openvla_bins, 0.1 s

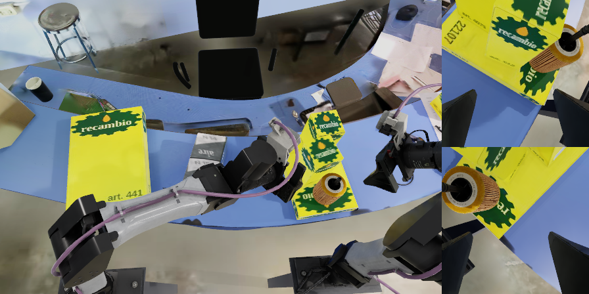R 381 52 727, -59 6 81, 60 -64 48, 87. L 166 66 738, 77 -18 61, 59 54 -59, 87. Camera 852, -2 -44 -90

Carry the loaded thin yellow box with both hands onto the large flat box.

127 130 130 128 126 127 255 132 134 128 128 131 130 255
